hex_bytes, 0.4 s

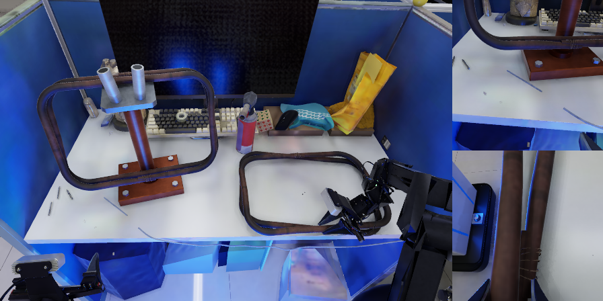R 309 690 372, -71 69 -17, -9 16 98, 26. L -308 581 226, -6 25 97, 100 -5 7, 88. Camera 719, 3 72 70, 100 -4 0

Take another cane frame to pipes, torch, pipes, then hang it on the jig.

800800800800800800FFF800800800800800800000
